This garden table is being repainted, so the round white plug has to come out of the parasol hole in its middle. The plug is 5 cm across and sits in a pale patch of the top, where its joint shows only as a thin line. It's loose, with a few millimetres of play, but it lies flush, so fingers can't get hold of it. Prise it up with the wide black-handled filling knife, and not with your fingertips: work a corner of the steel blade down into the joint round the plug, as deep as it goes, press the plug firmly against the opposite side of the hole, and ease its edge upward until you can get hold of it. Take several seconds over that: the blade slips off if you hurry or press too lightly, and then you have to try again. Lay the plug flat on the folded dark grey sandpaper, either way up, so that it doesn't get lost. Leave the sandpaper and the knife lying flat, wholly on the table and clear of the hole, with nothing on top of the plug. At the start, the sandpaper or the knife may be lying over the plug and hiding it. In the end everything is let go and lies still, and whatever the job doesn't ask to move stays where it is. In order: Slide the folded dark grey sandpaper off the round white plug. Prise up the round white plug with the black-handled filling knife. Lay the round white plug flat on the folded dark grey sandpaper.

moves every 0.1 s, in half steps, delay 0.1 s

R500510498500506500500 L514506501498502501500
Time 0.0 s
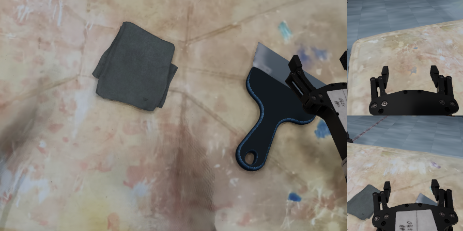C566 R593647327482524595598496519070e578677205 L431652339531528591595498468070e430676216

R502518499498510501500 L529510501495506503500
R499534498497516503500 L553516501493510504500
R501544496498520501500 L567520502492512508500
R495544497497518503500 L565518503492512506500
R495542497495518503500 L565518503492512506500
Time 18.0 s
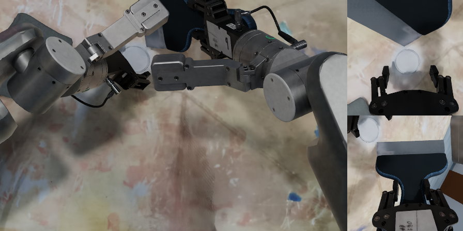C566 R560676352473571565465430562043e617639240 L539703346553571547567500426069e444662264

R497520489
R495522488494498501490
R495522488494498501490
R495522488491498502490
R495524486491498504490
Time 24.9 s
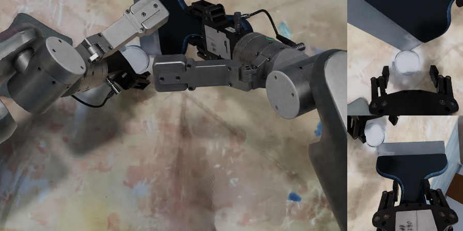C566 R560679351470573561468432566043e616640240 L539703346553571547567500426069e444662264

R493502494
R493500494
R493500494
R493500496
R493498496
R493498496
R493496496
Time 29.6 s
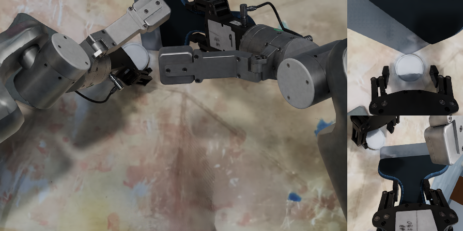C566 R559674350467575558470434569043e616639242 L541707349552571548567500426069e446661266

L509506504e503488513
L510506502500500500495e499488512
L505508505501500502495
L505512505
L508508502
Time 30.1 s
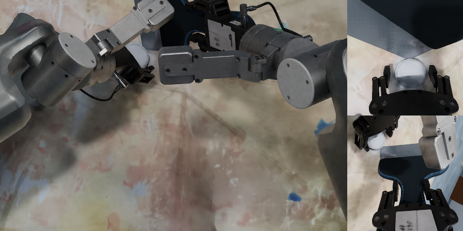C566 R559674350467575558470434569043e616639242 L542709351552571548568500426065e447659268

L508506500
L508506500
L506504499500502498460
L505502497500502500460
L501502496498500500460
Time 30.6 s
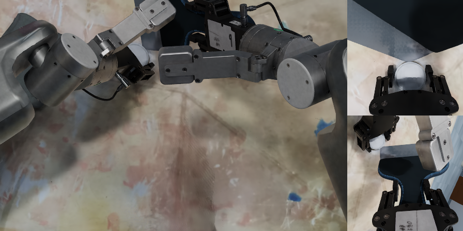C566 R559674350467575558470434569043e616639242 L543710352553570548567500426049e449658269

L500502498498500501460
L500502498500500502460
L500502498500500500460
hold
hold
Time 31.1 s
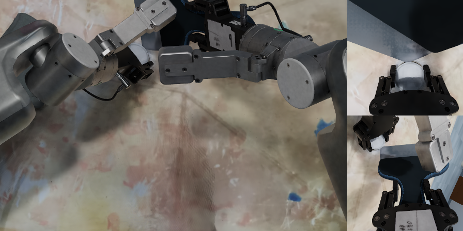C566 R558674350467575558470434568043e616639242 L544710351552570548567500426046e449658269

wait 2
R505498503
R510494509
R522490518499502504490 L500496500
R533484526499504506490 L500492500
R539486526495510513490 L498476500
R543490525493516519490 L494462501
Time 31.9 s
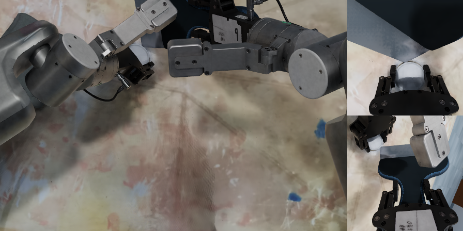C566 R560674352462574555473434570043e616638243 L544709351553570547567500426046e448658269

R545500519490520522490 L475446502500498502490
R543506517490520526490 L460436503497498503490e464484514
R534504512494514515490 L474452506e470484513
R534508512495514511490 L459470507501498504490
R530510511492514517490 L442482494494496507490
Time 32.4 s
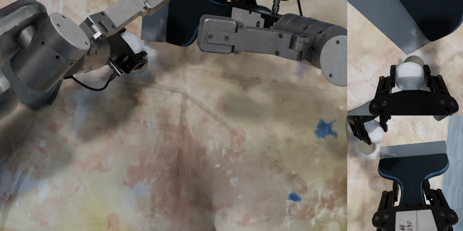C566 R565674354454571554492437577043e615639243 L538699351551572546568499427046e443656270

R534512512492516517490 L435480499494494507490
R535514510492516515490 L436482499494494507490
R533516510492516517490 L432486494492494508490e458486502
R535518510492516517490 L427488497492494508490e453482505
R534518512492516517490 L424486500493496511490
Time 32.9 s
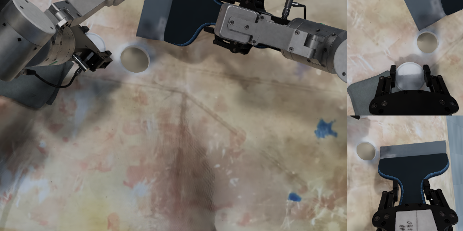C566 R568677356447566553512444582043e614642242 L521697348543580542571498430046e434655269

R534520512491516519490 L426486499493494511490
R535522510491516519490 L430484500494494509490
R537526509491518520490 L430492500494494509490
R538530511488520526490 L428502501493494511490
R540536512487520528490 L452508503498498508490e463464510
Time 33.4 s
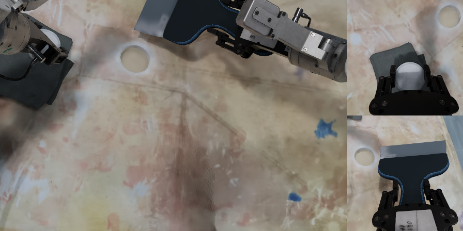C566 R572682357440559554532455584043e612645242 L504696346535586537574498433046e423649270

R539538509487520528490 L476510505501500504490
R539540507485520527490 L494504501
R539542507485520527490
R539540509485520527490 L501496504e488468516
R537540509485518527490 L501496504e485460519
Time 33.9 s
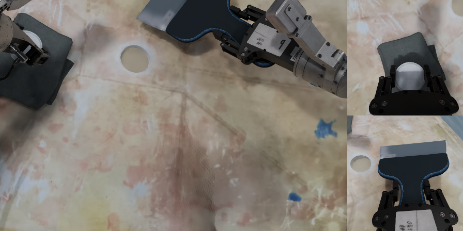C566 R577690360434548558554477581043e607649244 L499699345533587536575499434046e418645271

R535536508487518528490 L491494510
R533528508488518524490 L499498504
R530522505490512516490
R525516506493510513490 Le488460518
R523512508493510511490 Le485454519
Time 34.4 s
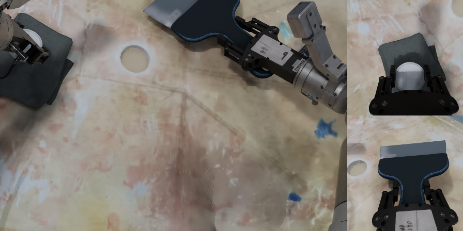C566 R582697361431539561566498575043e602651248 L500698345533587536575499434046e416641273

R522514503493508511490 L488498505
R522512503494508509490
R520510503494508507490
R518508502494506507490 Le493464513
R518510500494506509490 Le492460515
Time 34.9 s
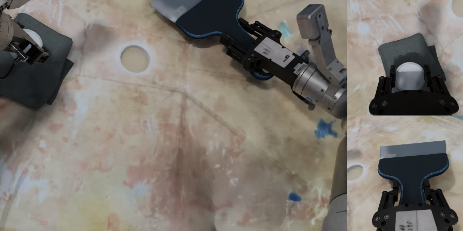C566 R584699362431535564569506572043e600650251 L499698346532587536575500434046e415637275

R516506502497506505490 L495498505
R512504501
R511502498
R511504498
R513504499
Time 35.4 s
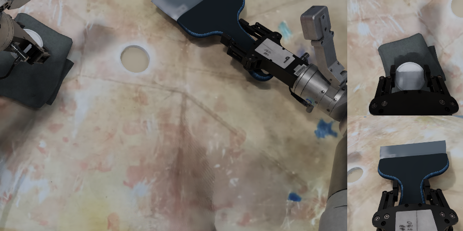C566 R585700363431533564571511570043e599650253 L499698346532587537575500433046e414632276

R515504499
R508500500
R506500499
hold
R502502499
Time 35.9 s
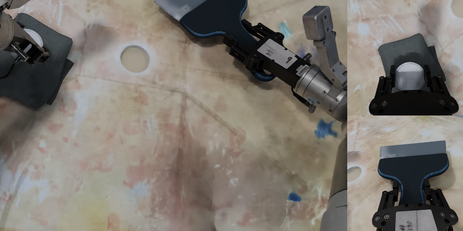C566 R586701362432534565571511569043e599650253 L499698346532587537575500434046e414632276

hold
hold
hold
hold
R500514498 L505512497
R500526500 L509524496
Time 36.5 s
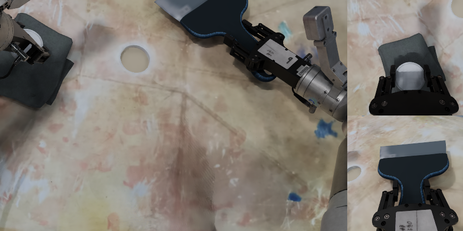C566 R587701362432534565571511569043e599649254 L499698346532587537575500434046e414632276

R498528501 L512532495
R495520503 L514530493
R496516501 L512524495
R496512501 L510520494e506492508
R496512501 L507516496e504490507
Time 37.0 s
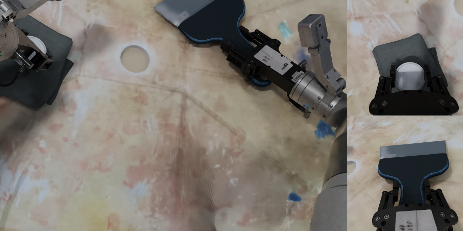C566 R587706362433534566572511568043e594645261 L501704346533587537575500434046e416634277

R496512501 L502512499
R496512499500500498490 L504512499
R497510497 L505510497
R497508497 L505506497
R498504500 L505502497
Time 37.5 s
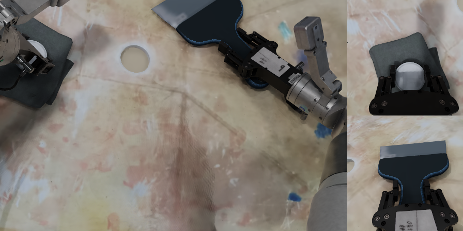C566 R587708362433534566573510568043e594645261 L501707346532587537575500434046e416633277

R498504500 L505502497
R498504500 L503502497
R498504500 L503502497
R498504500 L502500499
hold
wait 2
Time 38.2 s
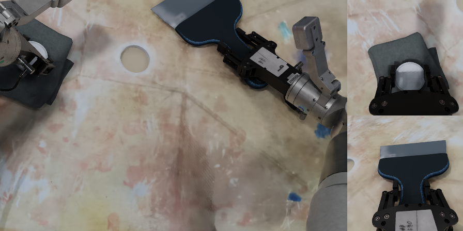C566 R586708362433534566573510568043e594645261 L501707345532587537575500434046e416633277

hold
R500504498 L500502500
R499506496 L502504499
R499508494 L502504499
R499508494 L500506498
R499504496 L498504500
R501504496
R501504496
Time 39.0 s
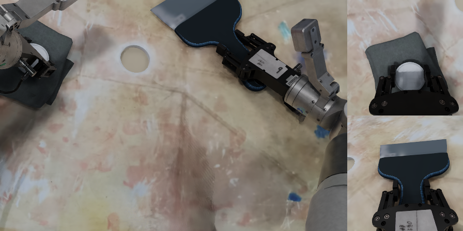C566 R586709362433534566572510568043e593645261 L502708345533587536575500434046e417633277

R501504496
R501504496
R501504496
R500502498
R500502498
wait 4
R500502498498500500521 L500500502500500500515
R500502498498500500521 L500500502500500500515
R500502498499500498518 L500500500500500500513
R504504501500502498505
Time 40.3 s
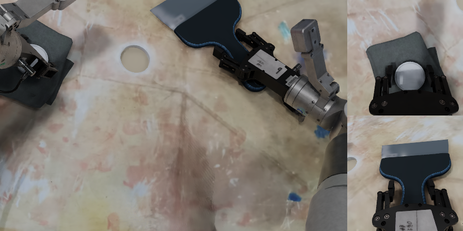C566 R585709361432534565572510569059e594645261 L502708345532587537575500434057e417633277

R504504501
R504502501
R504502501
R504490501 L502486500
R504478501 L502474500
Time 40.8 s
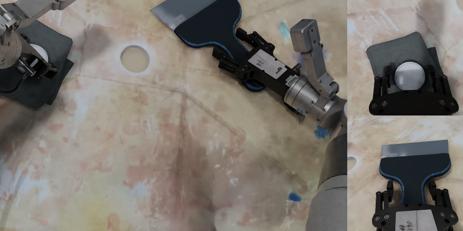C566 R586709361433535565572510569061e595646259 L502708345532587536575500434059e416633277

R506452493e541532432 L495450497
R505426497 L487434493
R520408484 L478420482
R532406471 L468414470
R535420474 L470428472
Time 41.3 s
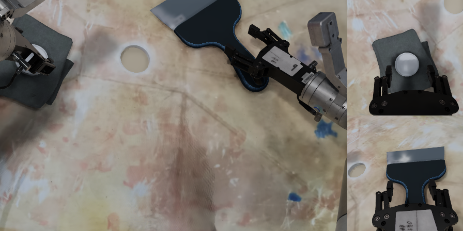C566 R589697357433536565572511568062e604652244 L499695341532588536575499434059e412629276

R525436481 L478444480e469458492
R510460492 L488470491e484468498
R502474500 L491486502
R497484505
R496482507
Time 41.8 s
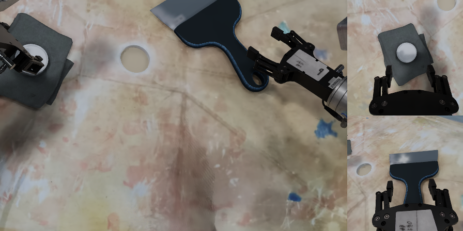C566 R593689353434536565573510568062e610651237 L495685337533587536575500434059e406623274

R496482507
R499482506
R499486506
R499490504
R500494502
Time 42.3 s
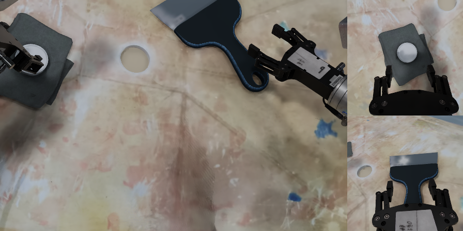C566 R593688354433535566572510568062e610651237 L495685337533587537575500434059e406623274

hold
hold
hold
hold
hold
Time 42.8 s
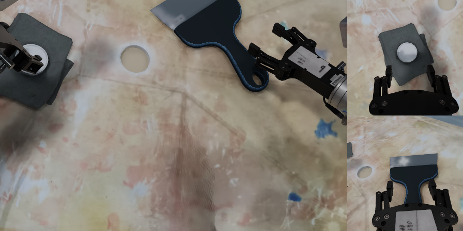C566 R593687354433535566572510568062e610651237 L495685337533587537575500434059e406623274

hold
hold
hold
hold
hold
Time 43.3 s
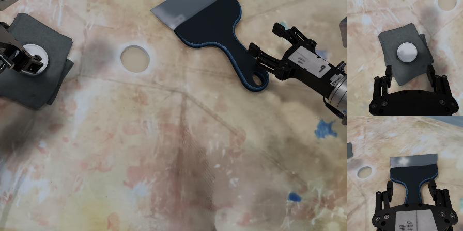C566 R593687354433535566572510568062e610651237 L495685337533587537575500434059e406623274

hold
hold
hold
hold
hold
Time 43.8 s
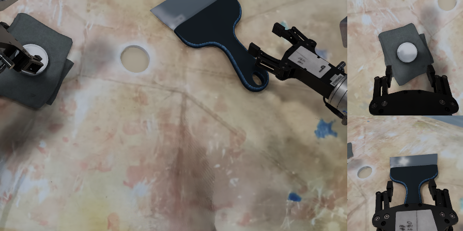C566 R593687354433535566572510568062e610651237 L495685337533587537575500434059e406623274

done
